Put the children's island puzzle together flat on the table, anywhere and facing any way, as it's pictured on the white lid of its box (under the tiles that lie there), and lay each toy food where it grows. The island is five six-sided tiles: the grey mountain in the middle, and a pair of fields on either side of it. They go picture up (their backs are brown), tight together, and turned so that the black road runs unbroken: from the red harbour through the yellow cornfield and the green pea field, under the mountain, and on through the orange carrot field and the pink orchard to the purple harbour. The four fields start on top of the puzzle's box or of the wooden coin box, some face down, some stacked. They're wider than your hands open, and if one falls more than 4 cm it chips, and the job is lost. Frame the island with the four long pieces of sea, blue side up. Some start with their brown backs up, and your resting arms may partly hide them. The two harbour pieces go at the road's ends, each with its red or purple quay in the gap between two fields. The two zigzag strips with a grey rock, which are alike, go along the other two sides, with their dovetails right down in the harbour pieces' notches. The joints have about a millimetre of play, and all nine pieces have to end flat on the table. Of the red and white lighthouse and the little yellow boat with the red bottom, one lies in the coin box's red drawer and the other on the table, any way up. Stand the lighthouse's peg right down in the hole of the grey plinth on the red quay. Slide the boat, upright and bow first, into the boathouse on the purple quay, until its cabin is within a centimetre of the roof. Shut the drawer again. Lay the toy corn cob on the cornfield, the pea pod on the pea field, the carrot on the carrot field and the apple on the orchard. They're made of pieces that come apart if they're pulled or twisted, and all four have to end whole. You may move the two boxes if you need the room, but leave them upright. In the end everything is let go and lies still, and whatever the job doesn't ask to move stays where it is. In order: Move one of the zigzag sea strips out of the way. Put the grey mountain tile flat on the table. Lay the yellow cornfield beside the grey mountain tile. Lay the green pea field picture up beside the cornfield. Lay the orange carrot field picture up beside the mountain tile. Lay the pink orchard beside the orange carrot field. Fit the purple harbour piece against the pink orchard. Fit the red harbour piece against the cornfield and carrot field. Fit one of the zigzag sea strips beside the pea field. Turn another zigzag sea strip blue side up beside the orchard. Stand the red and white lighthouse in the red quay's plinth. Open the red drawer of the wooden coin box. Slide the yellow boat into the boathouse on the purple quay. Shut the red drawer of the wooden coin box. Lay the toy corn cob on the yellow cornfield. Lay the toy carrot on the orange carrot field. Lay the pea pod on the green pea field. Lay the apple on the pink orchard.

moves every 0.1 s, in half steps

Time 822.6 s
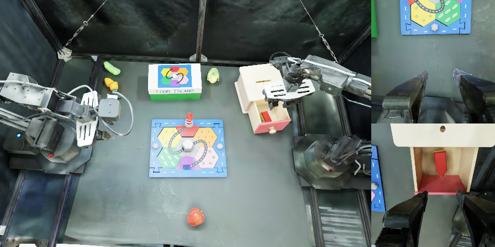C565 R587686348497600502599503517040 L454672321541591505504503400036

R500514502
R500512502498502502500
R500512502
R502512502496502500500
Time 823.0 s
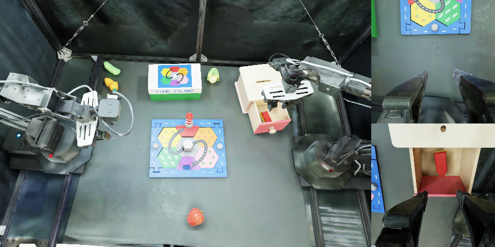C565 R587687348497600501599503517040 L454672321541591505504503400036

R502510502
R502510504
R500510502
R500510504498500502500
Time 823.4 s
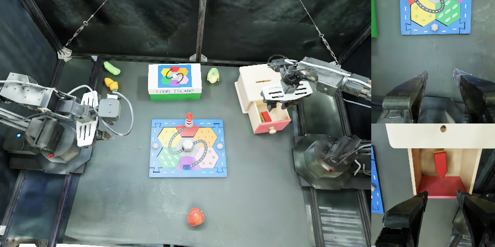C565 R587689348498600500599502517040 L454672321541591505504503400036

R502512502
R502512502
R500510502
R502510502498502502500
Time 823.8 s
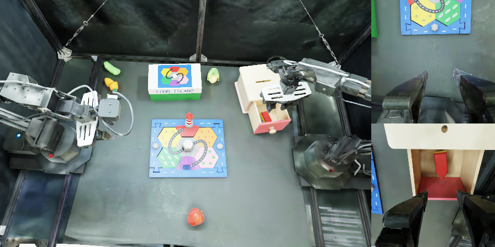C565 R587690348498600499598502518040 L454672321541591505504503400036

R502506502
hold
hold
hold
R502514502500504500500
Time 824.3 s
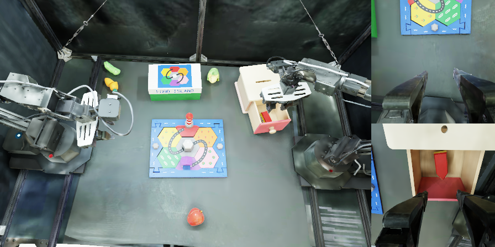C565 R587691348497600499598503517040 L454672321541591505504503400036

R502526502
R504532504502504496500
R502526504502504496500
R502526502
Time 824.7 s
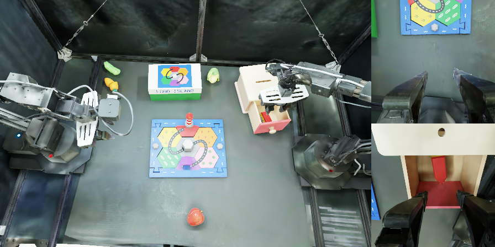C565 R587696349499600499599501516040 L454672321541591505504503400036

R500530500
R500534498
R498530498
R498528500
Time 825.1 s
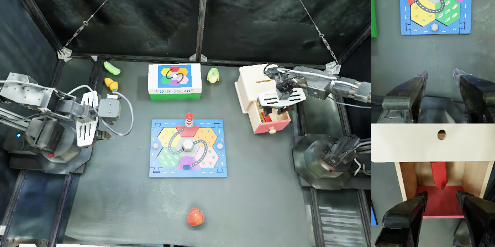C565 R588701349499600499599501515040 L454672321541591505504503400036

R498526500
R500526498
R500522498
R498520498
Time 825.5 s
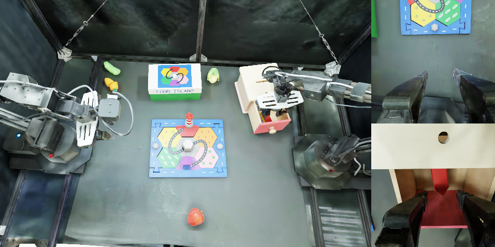C565 R588705349499600499599501515040 L454672321541591505504503400036

R498516498
R500516498
R500516496
R498514498
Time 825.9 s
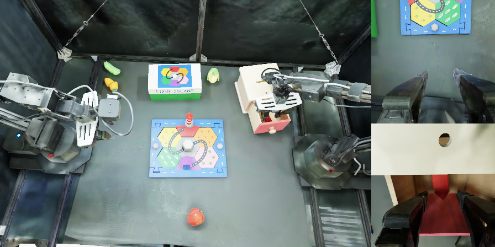C565 R588708349499600499599501515040 L454672321541591505504503400036

R498514498
R498512498
R500512496
R500510496
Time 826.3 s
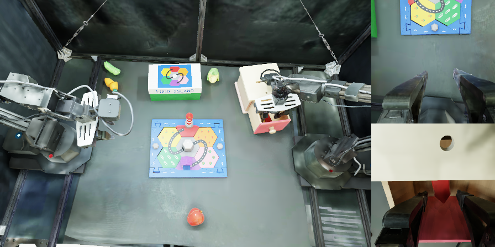C565 R587710349499600499599501515040 L454672321541591505504503400036

R500510496
R500510496
R500510498
R500510496
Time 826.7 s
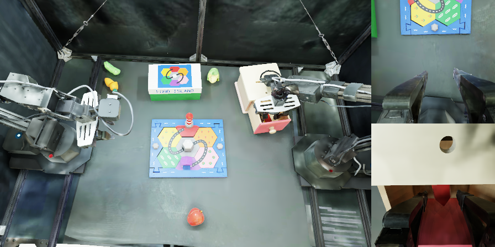C565 R588711349499600499599501515040 L454672321541591505504503400036

R498508498
R500510496
R500510496
R500510498
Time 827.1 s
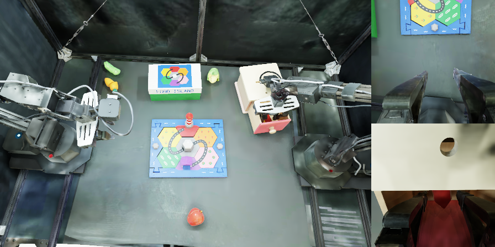C565 R588713349499600499599501515040 L454672321541591505504503400036

R498508498
R498506498
R500504496
R500502496
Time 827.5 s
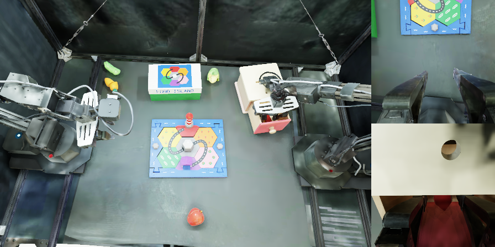C565 R587713349499600499599501515040 L454672321541591504504503400036

hold
hold
hold
hold
hold
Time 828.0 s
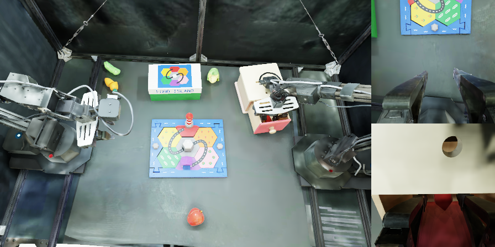C565 R587714349499600499599501515040 L454672321541591504504503400036

hold
R500500500500500500460
R500500500500500500460
R500500500500500500473
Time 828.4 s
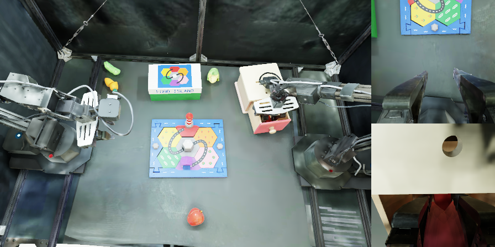C565 R587714349500600499599501515027 L454672321541591504504503400036

R500500500500500500474
R500500500500500500474
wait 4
R500482504
R498466506
R496440508
R495424510
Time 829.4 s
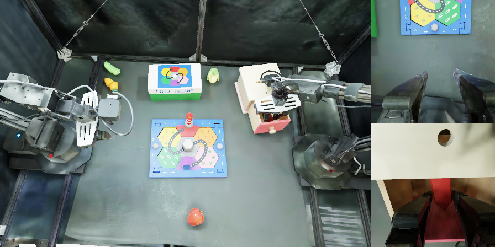C565 R588708348501600498599499515027 L454672321541591504504503400036

R495414510
R496414508
R496418508504502506490
R494422508504502508490
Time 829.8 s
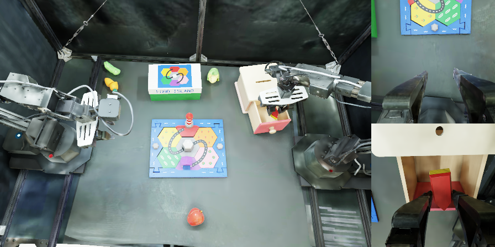C565 R588695348500600499599500515027 L454672321541591504504503400036

R480438505511508519490
R466450504518512531490
R460458500522516539490
R458466494520516539490
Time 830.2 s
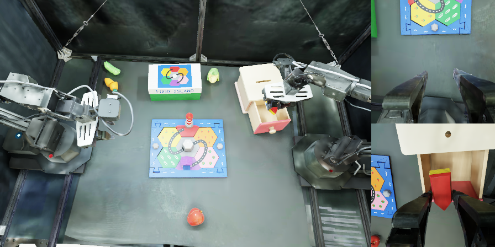C565 R583687349483598510598516507027 L454672321541591504504503400036

R457470490518514539490
R457472490514514539490
R456470492512514541490
R454470492510516544490
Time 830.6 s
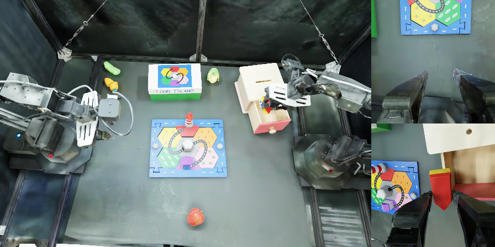C565 R576683347462590521592539500027 L454672321541591504504503400036

R453468490506516544490
R451466491504514544490
R451466491502514542490
R449466491500514542490
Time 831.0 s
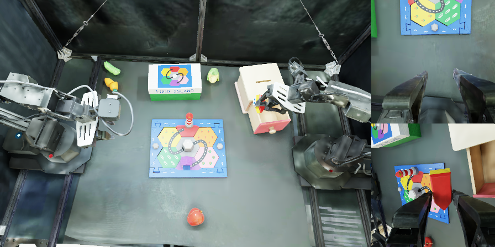C565 R568678345443577528579561491027 L454672321541591504504503400036

R449464487496514542490
R449464487494512542490
R449464487492512542490
R447462487490512543490
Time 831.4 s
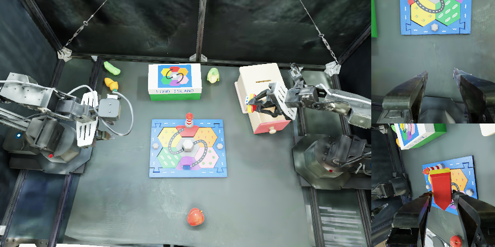C565 R559672343428562531559578481027 L454672321541591504504503400036

R447462487486512541490
R445462487486510541490
R445466485484508539490
R445466485482508539490
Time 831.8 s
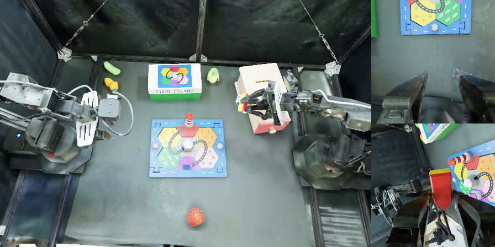C565 R550666340416545531536588469027 L454672321541591504504503400036

R455470486484506531490
R463478488485506525490
R467482490487504521490
R472484491489504519490
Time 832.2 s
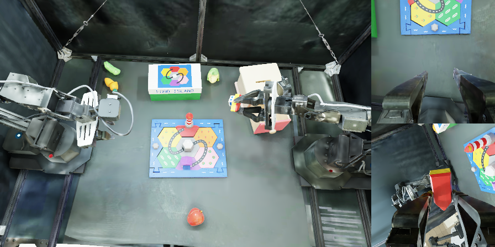C565 R544662337411535530521589459027 L454672321541591504504503400036

R474484491489502519490
R472484491489502519490
R469484490491500519490
R471484489493500516490
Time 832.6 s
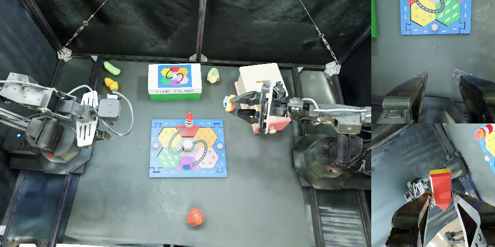C565 R539659335408527529509586450027 L454672321541591504504503400036

R473484485493498514490
R471484483489500517490
R469482484489500519490
R469480484489500519490
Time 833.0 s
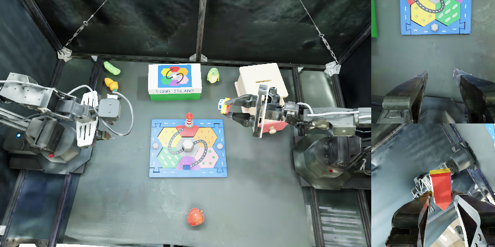C565 R535658332406521528502582443027 L454672321541591505504503400036

R471478483489500519490
R471480482487500519490
R471478480487500519490
R471478480489500519490
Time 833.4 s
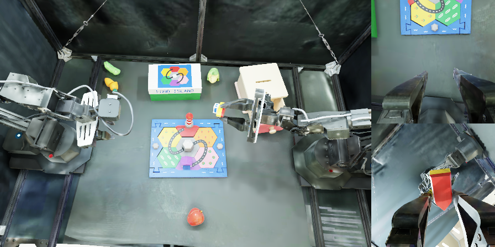C565 R531657329405514526494577436027 L454672321541591504504503400036

R471478478489498519490
R473478477487498519490
R473480475487498519490
R475482473487498519490
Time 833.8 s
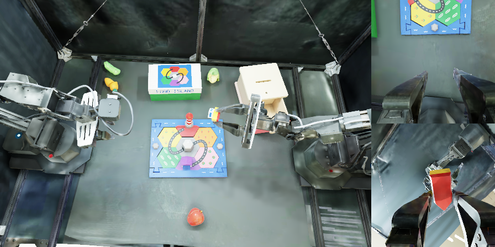C565 R528656324403508524487569429027 L454672321541591504504503400036

R479482481493498514490
R481482483493498512490
R481484483493500512490
R481484479491498513490
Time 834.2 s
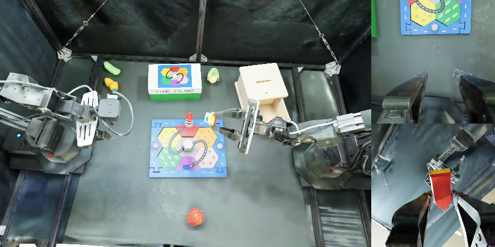C565 R525655321403503523484563424027 L454672321541591504504503400036

R483486481491498513490
R483486485493498512490
R485484485495500512490
R487484487497500510490
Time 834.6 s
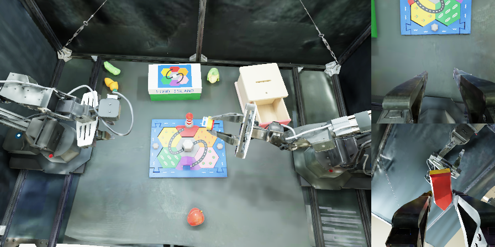C565 R523655318403500523482558421027 L454672321541591504504503400036

R487484487497500510490
R487486489496498508490
R487486489496498508490
R487486491496500508490
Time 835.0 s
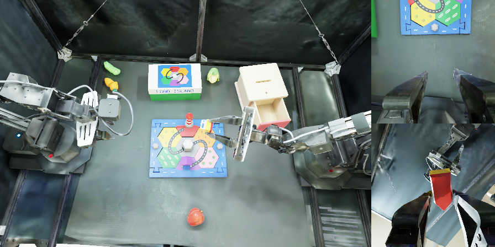C565 R522655316402498522480555419027 L454672321541591504504503400036

R489486489496500508490
R489486491496498508490
R490486493498498508490
R490486493498500508490
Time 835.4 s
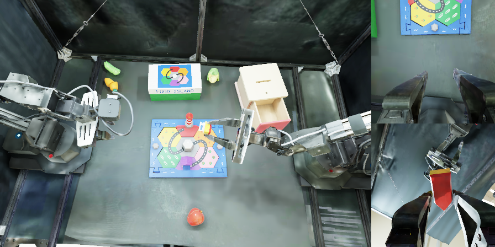C565 R521655315402496522479552417027 L454672321541591504504503400036

R489486491498500508490
R489486489498500508490
R489484491498500508490
R492486492498500508490
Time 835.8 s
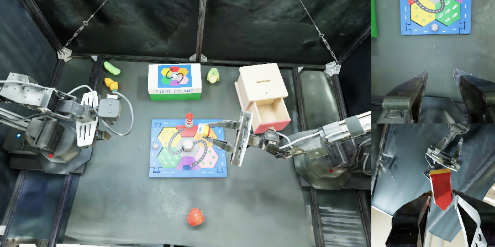C565 R520655313403494522478550416027 L454672321541591504504503400036

R492486492496498508490
R491486490496498508490
R489486491498500506490
R492486492
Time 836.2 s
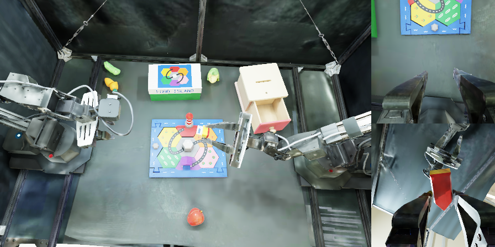C565 R520655312403492521477547414027 L454672321541591505504503400036

R494488496
R494486500
R494486500
R494486500
